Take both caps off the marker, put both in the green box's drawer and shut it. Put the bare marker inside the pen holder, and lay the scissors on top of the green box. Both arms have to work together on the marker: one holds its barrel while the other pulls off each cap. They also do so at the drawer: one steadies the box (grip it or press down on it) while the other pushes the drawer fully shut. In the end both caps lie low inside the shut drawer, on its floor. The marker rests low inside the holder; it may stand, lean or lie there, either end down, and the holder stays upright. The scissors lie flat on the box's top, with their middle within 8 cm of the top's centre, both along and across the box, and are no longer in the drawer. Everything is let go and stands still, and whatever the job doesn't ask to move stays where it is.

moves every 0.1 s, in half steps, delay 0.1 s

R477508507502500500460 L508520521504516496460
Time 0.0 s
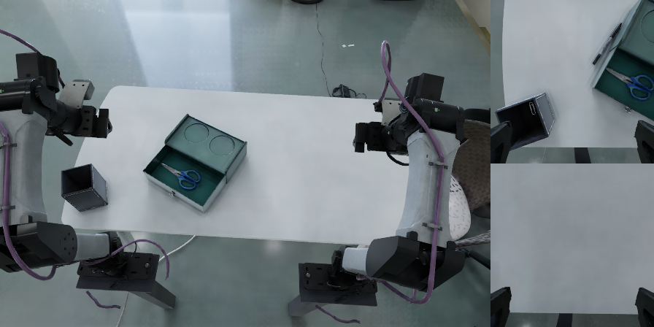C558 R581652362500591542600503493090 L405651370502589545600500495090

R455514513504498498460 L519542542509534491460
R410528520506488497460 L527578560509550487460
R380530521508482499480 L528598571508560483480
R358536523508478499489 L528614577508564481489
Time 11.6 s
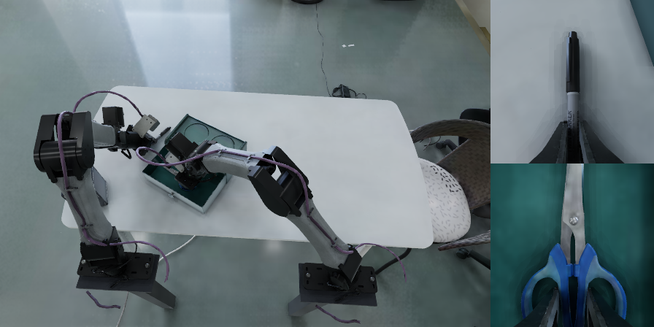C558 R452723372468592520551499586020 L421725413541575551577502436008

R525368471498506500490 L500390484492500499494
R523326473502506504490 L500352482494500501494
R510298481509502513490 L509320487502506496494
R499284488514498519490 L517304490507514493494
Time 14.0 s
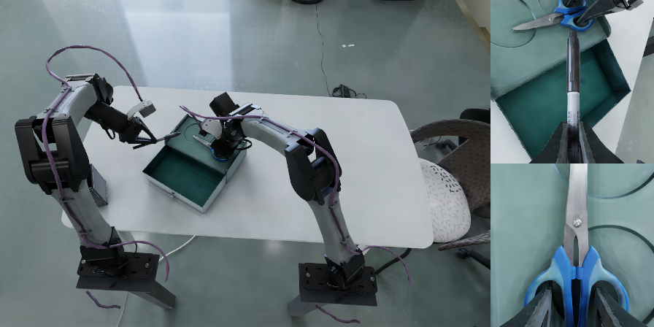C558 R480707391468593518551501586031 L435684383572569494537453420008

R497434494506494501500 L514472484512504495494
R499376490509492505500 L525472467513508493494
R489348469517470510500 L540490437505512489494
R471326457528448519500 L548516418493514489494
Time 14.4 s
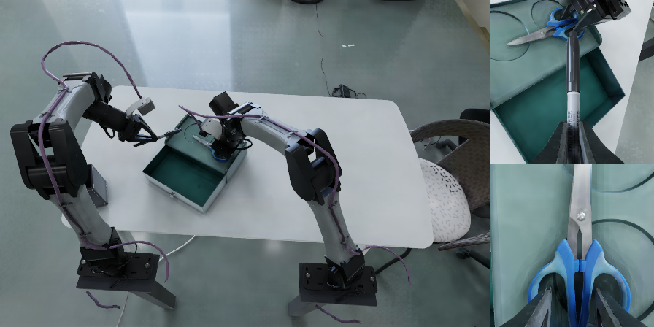C558 R481704390470594516548501588031 L439678379575566496533457416008

R455326434541424528500 L549536412485514490494
R443336420548408535500 L545544417483512492494
R444356407546402535500 L533542434483510496494
R442366410546402535500 L523540449486508500494
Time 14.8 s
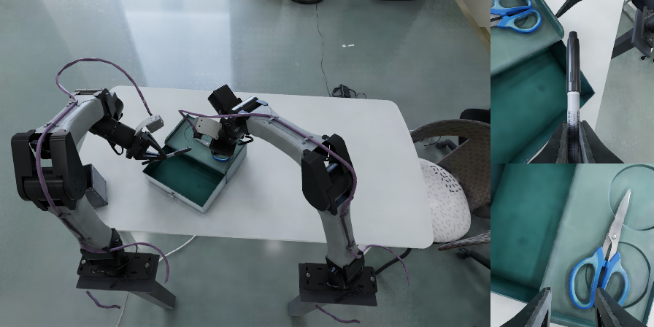C558 R476688378456588514512490599031 L447683364577561483524447419008

R441372418544410535500 L509530473492504501494
R441380420542418536500 L502524486
R444430446527444527500 L499516494
R448480467512468517500 L500514496
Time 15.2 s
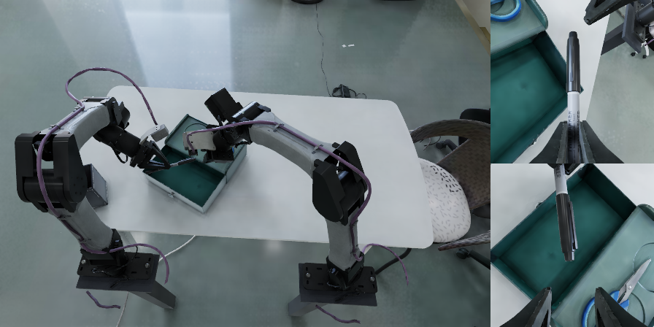C558 R470682367444583506478478595031 L448685362577560480522445420008

R462486486505484513500 L500514496
R474482497503492512500 L499514494
R484470498503494512500 L500512496
R486456498505496513500 L498508498
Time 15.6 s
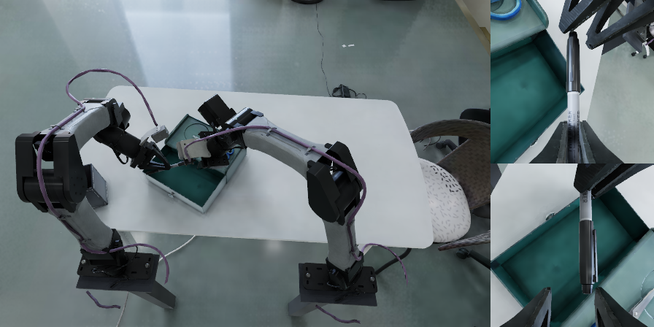C558 R466685365443582503470477593031 L448686361577560480522445420008

R486454498505496513500
R486456498505496513500
R488458497505496512500
R492460497505498512500
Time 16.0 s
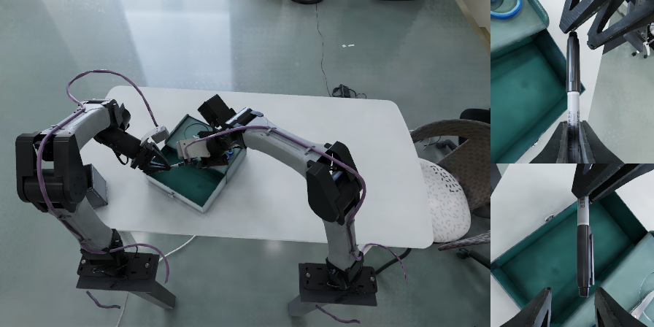C558 R465685365442581502470476592031 L448686361577560480522445420008

R494462499505498510500
R496466500505498508500
R498476500
R498488502
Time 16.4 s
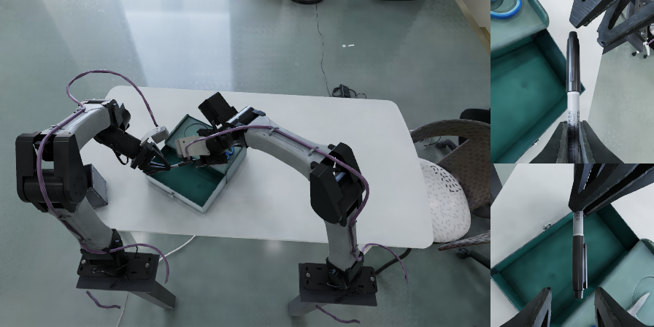C558 R464681364439579503470473592031 L448686361577560480522445420008

hold
hold
hold
R502504500
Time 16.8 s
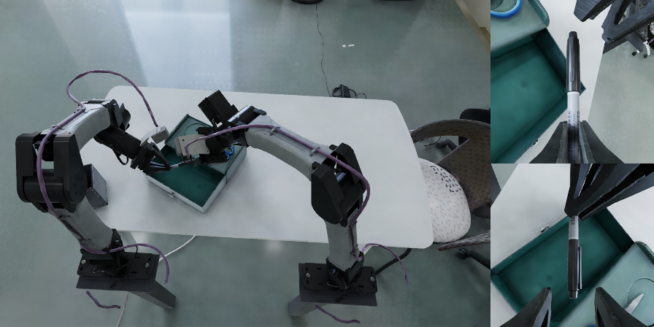C558 R464679365438578503470472591031 L448686361577561480523445420008

R502504500
R502504500
R502504500
R502504500
R502506500
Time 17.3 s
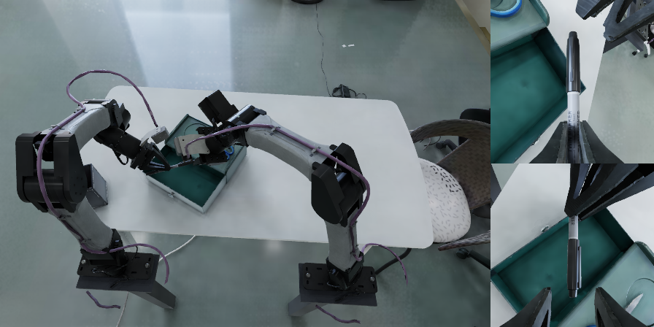C558 R464679364438578503470472591031 L448686361577561480523445420008

R502504500
R502504500
R502504500
R502504500
R487520507500506500500
R473534513502508500500
R465550512500508498500
R464568506497506494500
R476564505495502494500
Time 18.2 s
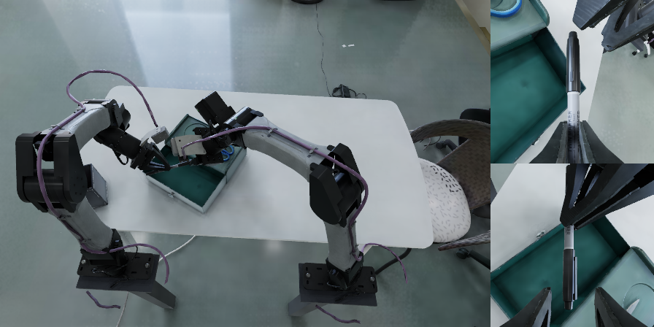C558 R460681364437578504470471591031 L448686361577561480523445420008

R486546503498500496500
R492528505498500498470
R494524505498502498470
R496526504498502498488
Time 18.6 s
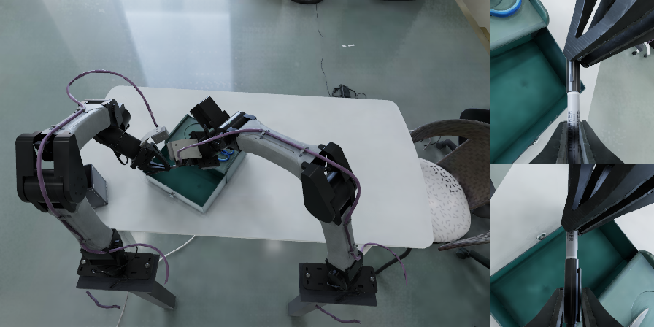C558 R459684364438578504470471591012 L448686361577561480523445420008

R496526504498502498490
R496526504498502498490
R496526504498502498490
R513504509502500502490 L489500491498502500494
R530482515505500506490 L478500484496502502494
R542480518504500504490 L474498481
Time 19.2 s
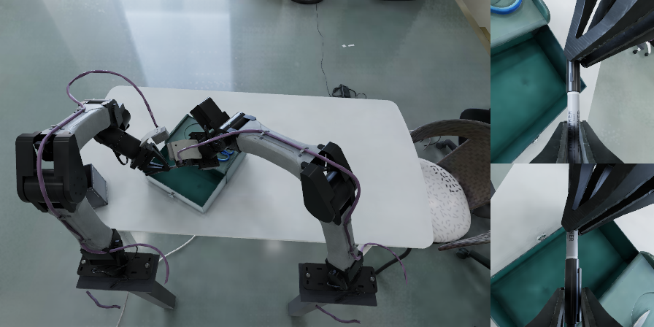C558 R458684364437577503470471591012 L447687361576562480524445420008

R556480518 L470498479
R575484520503504494490 L466504482496504500494
R589492523501506488490 L460514480494506503494
R600500530498512484490 L456518481493504507494
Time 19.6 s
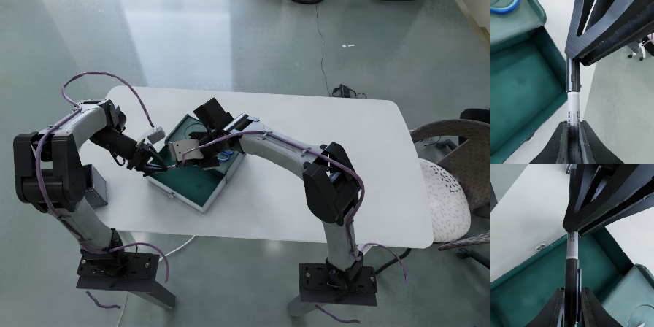C558 R458682363430572500467467588012 L446685360580557479521442422008

R610506534498516480490 L448522483495504511494
R583516527498512482490 L465510490503504508494
R530518503499500490490 L491496495510506501494
R495530492486534485490 L502500486471480511494
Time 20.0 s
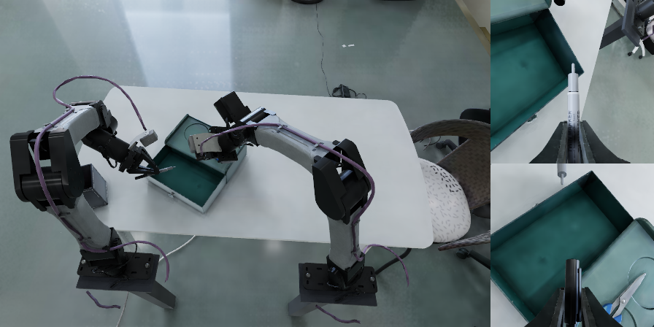C558 R471686370437578504472472592012 L440688359577560479524442422008

R490548501474576479490 L505504475432452523494
R482562498465598474490 L506508465403432533494
R477566496463606472490 L510506465391422538494
R476572499465602474490 L514504466389422536494
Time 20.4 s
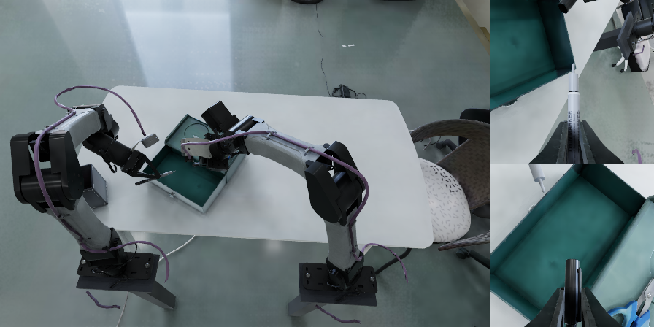C558 R467692367447584511496484599012 L441689354577559475543424452008

R472566499467598477490 L517502468393422532494
R474564503476580482490 L517502470395422531494
R476566503480564486490 L517500470395424531494
R486574503489542489490 L519494472397424531494
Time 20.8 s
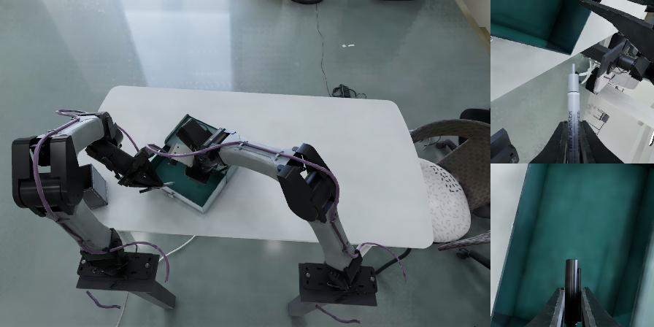C558 R460705366463591516534498594012 L443690348577557471563424517008

R494580505495528492490 L519490472397424529494
R500570504500516496490 L521482468393424530494
R505564506502508496490 L520478466391424530494
R504542504502504496514 L521476468389424530494
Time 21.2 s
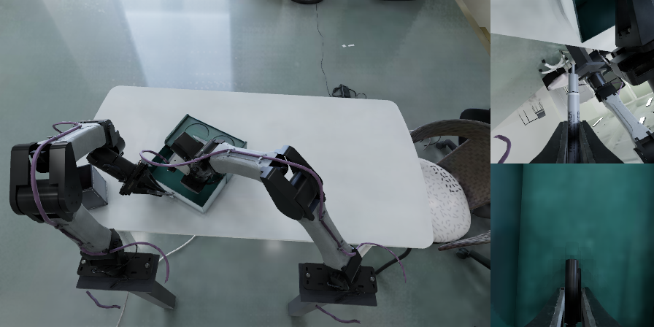C558 R459719365469594515546501589012 L446689342579553470554463576008

R504524504502502496514 L520474466389424530494
R510522499499502494512 L518474466389426530494
R510514497500500496500 L518474466391426530494
R506506497 L516476466410438524494
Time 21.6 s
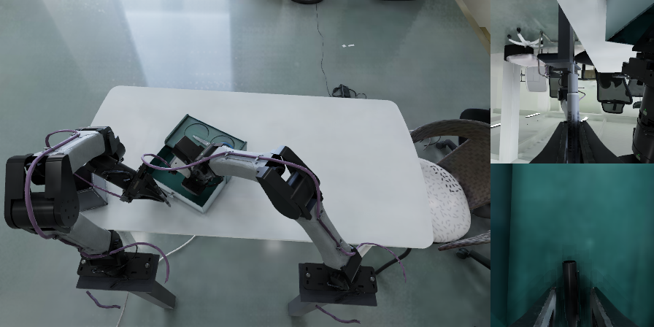C558 R458721365469594515546501589024 L448687337582551472528507596008

R504502498500498498500 L514476464429452518494
R506450499 L512482477453468511494
R510398499502502500500 L509488487470480505494
R503356488499494508506 L505492493480490502494
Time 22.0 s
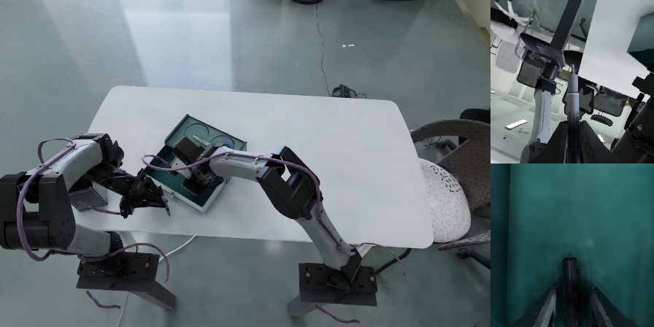C558 R459721365470594514546501589024 L450685333583550475505538593008

R493320477496488519506 L504492496488494499494
R493312454486478536500 L504492496492496499494
R499324436477470547500 L504492496494496499494
R509340417469464552500 L504494496
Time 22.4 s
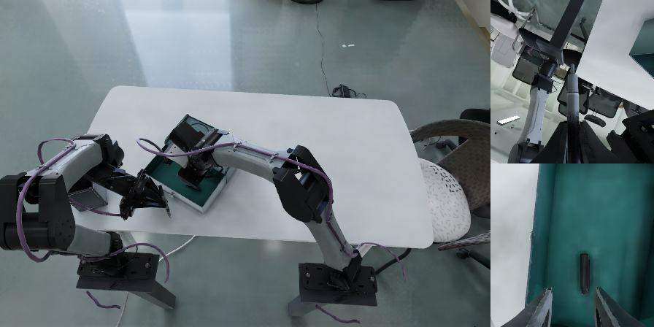C558 R456696360456589508539511592030 L450685333583549475501543590008

R512348410466462554500 L504496496
R508348411466462556500 L502496496
R505342411468462560500
R498356422474470555500
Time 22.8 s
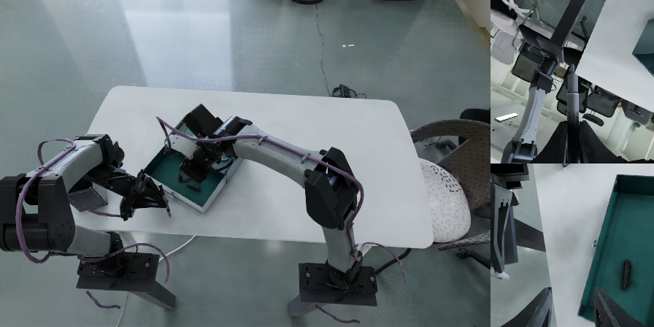C558 R457676349435574486519534592030 L450684333584549475501544590008

R491372435479476551500
R475438452485482532500
R466496463492486515500
R476514478494492505500
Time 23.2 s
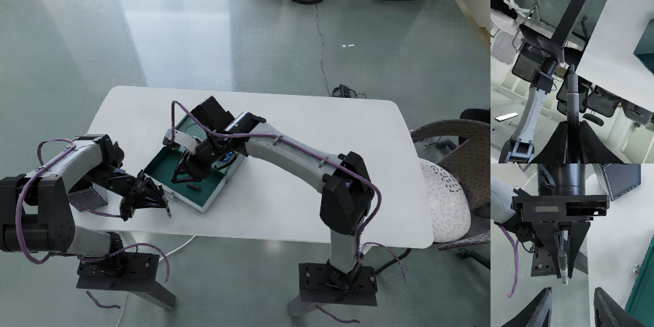C558 R455665343425561475505543590030 L450684333584549475501544590008

R484516484496494502500
R493506493
R500496496
R500492498
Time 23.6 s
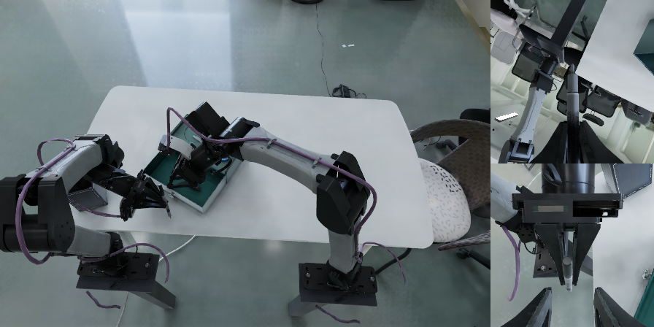C558 R452667341425560473503544590030 L450684333584549475501544590008

R500494496
R502494496
R502496498
R502496500
